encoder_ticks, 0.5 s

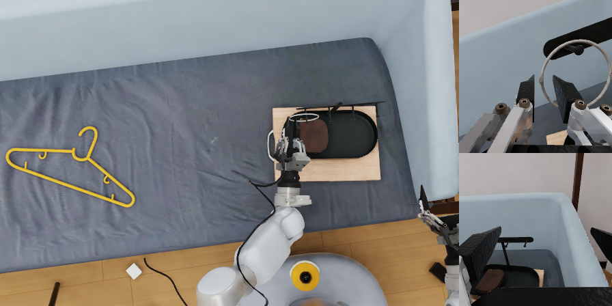R joints -111 80 39 123 17 17 -3, 373 -271 361, 100 3 -1, 3 -100 -6, 97. L joints 30 -79 56 -47 -21 -33 -57, 609 26 175, 98 -18 10, -13 -93 -33, 21. Camera 325 245 1459, 17 -3 -99, -13 -99 0
786,2958,2488,3444,2238,2242,2009,97,2392,1154,2690,1510,1810,1674,1404,21

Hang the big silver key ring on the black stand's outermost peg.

786,2958,2488,3444,2238,2242,2009,97,2440,1219,2713,1379,1864,1715,1320,34
